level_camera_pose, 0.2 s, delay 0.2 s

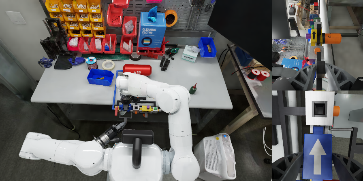R -58 995 543, -5 100 2, -4 2 -100, 40. L -68 1039 445, 73 0 68, 0 100 0, 14. Camera 1061, 1 83 56, 100 -1 0
R486749386495600502496502400040 L483760361573500568500600500014

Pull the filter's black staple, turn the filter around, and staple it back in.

R485753386495600502496501400000 L483760361573500568500600500000
